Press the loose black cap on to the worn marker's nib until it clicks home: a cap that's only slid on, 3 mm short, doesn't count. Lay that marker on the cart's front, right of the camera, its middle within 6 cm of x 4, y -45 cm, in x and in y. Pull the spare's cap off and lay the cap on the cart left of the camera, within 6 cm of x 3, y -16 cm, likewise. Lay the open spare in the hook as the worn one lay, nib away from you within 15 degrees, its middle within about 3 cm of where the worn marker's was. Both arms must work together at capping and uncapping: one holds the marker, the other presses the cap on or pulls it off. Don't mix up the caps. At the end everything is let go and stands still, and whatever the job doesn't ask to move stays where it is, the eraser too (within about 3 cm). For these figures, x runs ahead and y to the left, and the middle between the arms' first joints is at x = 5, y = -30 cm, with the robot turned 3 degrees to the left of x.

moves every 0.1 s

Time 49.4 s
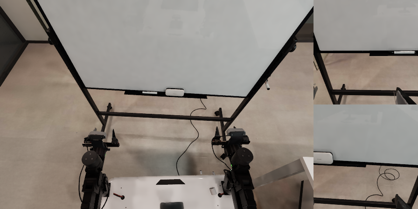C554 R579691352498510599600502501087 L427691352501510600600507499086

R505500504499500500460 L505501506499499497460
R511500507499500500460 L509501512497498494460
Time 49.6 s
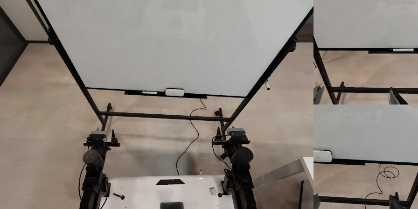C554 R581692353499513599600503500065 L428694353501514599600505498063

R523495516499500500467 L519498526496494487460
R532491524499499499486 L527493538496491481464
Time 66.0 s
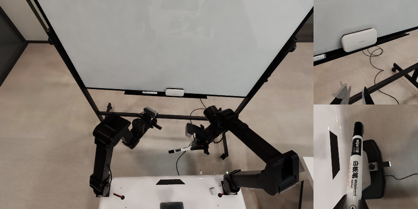C554 R535695325440575472506538592014 L492717394552519583585498448018

R507517468505461519490 L478511540480476474500
R508516467504462520490 L477515539479476475500
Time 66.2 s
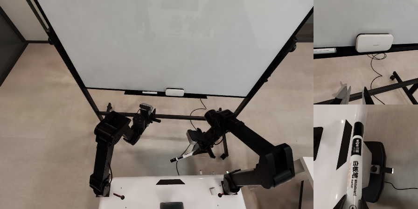C554 R537699320441570460479534592014 L488719401542521588590478462018

R508516467503462520490 L478515538478476475500
R509516467503462520490 L477516538478475475500
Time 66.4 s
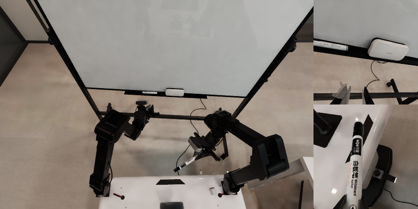C554 R539701316443566451460530587014 L485720407535525590590464475018

R509516467504463520490 L477517538478475475500
R511516467504463519490 L477518537478476475500
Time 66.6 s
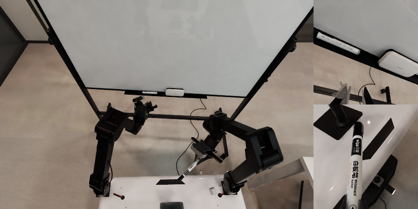C554 R541706310449559438433519572014 L481723416523533592583444499018

R512518467503464516490 L477518536478476475500
R512518467502466515490 L477518536479476475500
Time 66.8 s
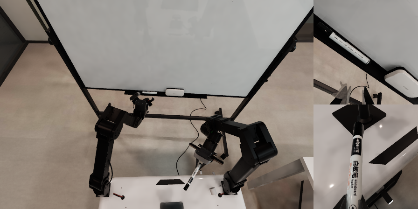C554 R542709306456557431421511560014 L478725422518538591574435513018

R509521469501475511490 L477519536478475475500
R506524472501483508490 L477519535478475475500
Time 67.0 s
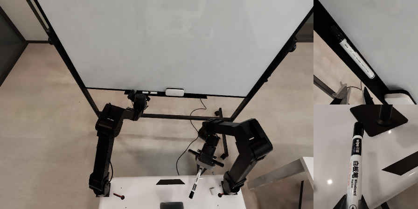C554 R544714300465555424410502543014 L473727431510548587555424536018

R504520479499491503490 L477519533478476476500
R503515485498496501490 L479519531478477476500
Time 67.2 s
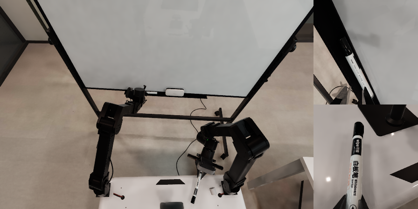C554 R545718297468555423407499538014 L469730439505557582536422552018

R502507490 L483517525481480479500
R502501492497500499490 L486515519483483482500
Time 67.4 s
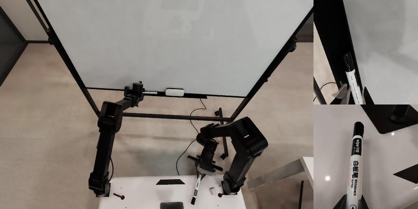C554 R545720296468555423407498537014 L465732444503564577518424563018

R502497493497501498490 L491512511488489488500
R502496493496501498490 L494509505491493492500
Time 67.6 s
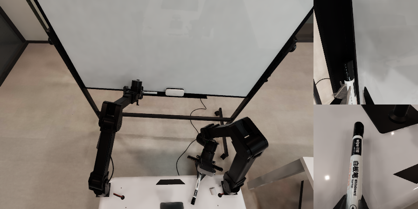C554 R545720296468556423407497537014 L464734446503569573508427568018

R502496494496501498490 L497505501495496496500
R502496494495500498490 L499502499497499498500
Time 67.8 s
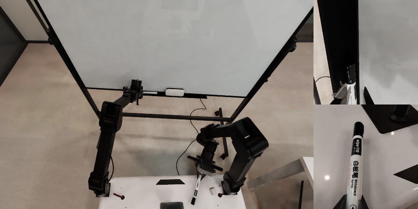C554 R545720296468555423407497537014 L464734447503570571505429570018

R502497494496500498490
R501498496
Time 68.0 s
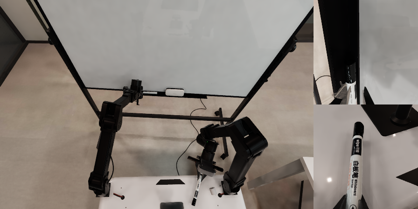C554 R545720295469554422407500537014 L464734446504571571505429570018

R500498498
hold
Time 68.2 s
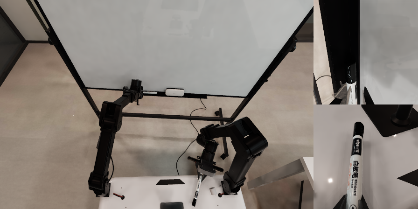C554 R546720295469553421407500537014 L464735446504571571505429571018

hold
hold
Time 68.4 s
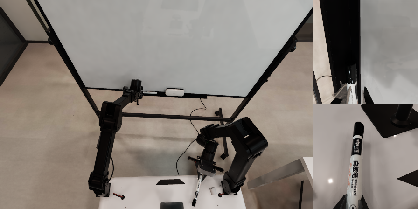C554 R546719295469553421407501537014 L464735446504571570505430571018

hold
hold
R500504500 L500505502
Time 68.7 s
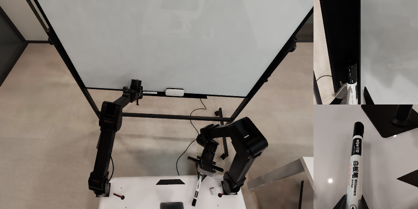C554 R545719295469553421407501537014 L464735446504571570505430571018

R500508500 L501509504
R500513500 L501514505
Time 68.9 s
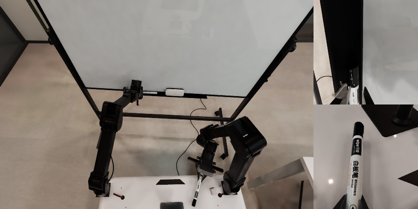C554 R546721294469553421407501537014 L464737447504571570505430571018

R500514501 L501514505
R500514501 L501512504
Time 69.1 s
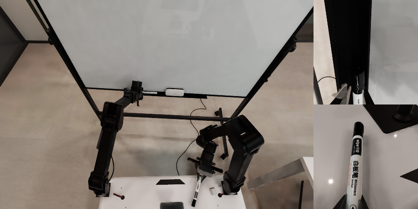C554 R546722294469553421407501537014 L464740447504572569505430572018

R500513501 L500510503
R500508501 L500508503
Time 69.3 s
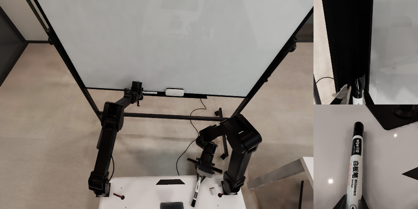C554 R545725294469553421407501537014 L464741449504571571505429571018

R500504501 L500508504
R500503501 L500508504
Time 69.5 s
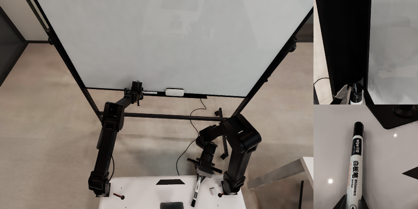C554 R545725294469553421407501537014 L464742450504570571504429570018

R500503501 L500507503
R500502501501500500522 L500506501
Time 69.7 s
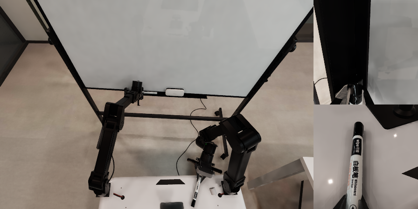C554 R545725294469553421407501537016 L464742450504571570505430571018

R500502501501500500522 L500505501
R501502501501500500517 L500505501
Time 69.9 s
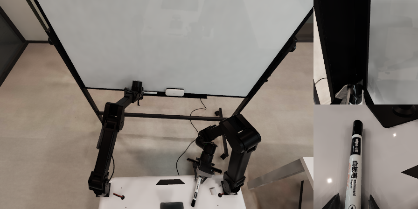C554 R545725295468553421407500537032 L464742450504571570505430571018

L500505500
L500505500
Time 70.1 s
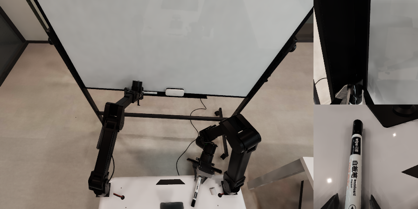C554 R545726295468553422407500538035 L464742450504571570505430571018

L500505501
L500505501
L500505500
L500505500
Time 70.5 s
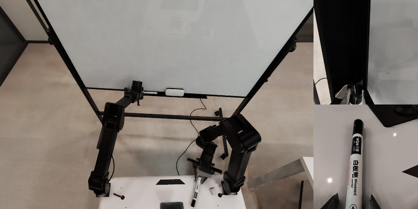C554 R545726295469554422407500537035 L464742450504571570505430571018

L500505501501500500481
L500505501501500500481
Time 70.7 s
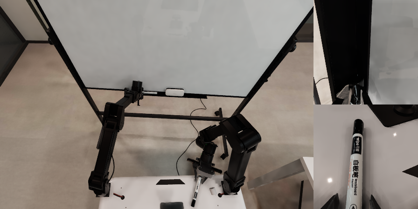C554 R545726295469554422407500537035 L464742450504572570505430571015

L500504501501500500485
L500504501501500500485
L500504501501500500485
L500504501
L500504501
L500504501
L500504501
L500504501
L500504501
L500504501
L500504501
L500504501
L500504501
L500504501
L500504501
L500504501
R501493503 L499498498
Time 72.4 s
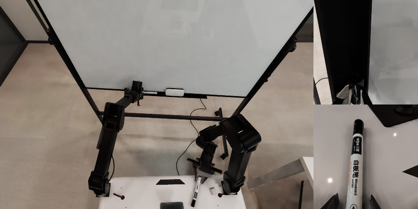C554 R546726295469554422407501537035 L464742450504571570505430571015

R502487506 L499491495
R503476521500505500500 L499481490
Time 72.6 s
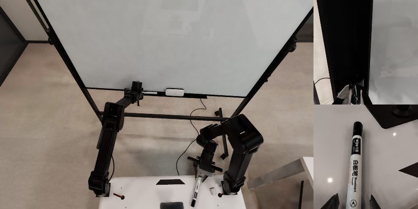C554 R546722297468554422408501539035 L464742449504571570505429571015

R503469533500510500500 L499472486
R498470549499521501500 L510466471501503500490
